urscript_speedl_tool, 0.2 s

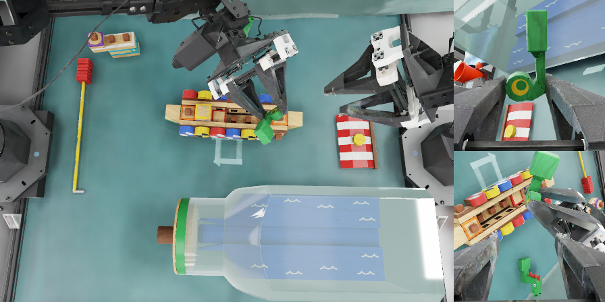R 169 415 164, -75 66 -4, -63 -71 31, 45. L 78 482 170, 48 28 -83, -70 69 -17, 29. Camera 667, 1 98 21, 100 -1 0

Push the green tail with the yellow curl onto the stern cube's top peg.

speedl(in_tool([0.036, 0.032, 0.117, 0.30, 0.12, 0.39]), a=5) # right
rq_move(79) # right
speedl(in_tool([0.000, 0.000, 0.000, 0.00, 0.00, 0.00]), a=5) # left
rq_move(255) # left
